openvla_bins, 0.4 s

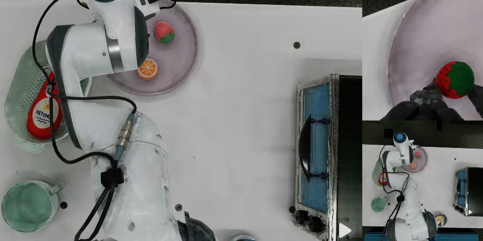R -142 -209 1047, -2 3 100, 94 35 0, 31. Camera 1061, 2 -4 -100

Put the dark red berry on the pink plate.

128 128 128 128 128 128 1
